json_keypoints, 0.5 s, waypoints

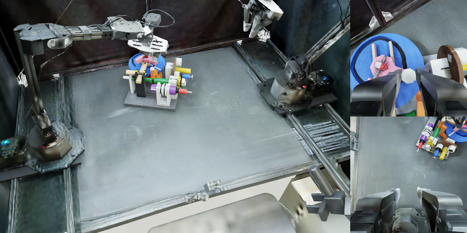R 16 -239 353, 0 37 -93, 100 0 0, 28. L 244 31 159, 47 -34 -82, -58 -81 1, 18. Camera -712 228 864, 64 -19 -74, -29 -96 0
{"right": {"points": [15.7, -283.0, 464.5, -8.3, -238.6, 353.0, 39.9, -238.5, 353.1]}, "left": {"points": [188.0, 71.9, 257.2, 233.1, 15.5, 159.5, 255.1, 46.4, 159.2]}}

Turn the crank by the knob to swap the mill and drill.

{"right": {"points": [15.6, -282.9, 464.4, -8.7, -238.7, 352.9, 39.7, -238.4, 353.0]}, "left": {"points": [182.2, 81.0, 257.8, 232.3, 33.5, 159.1, 243.9, 49.8, 159.2]}}
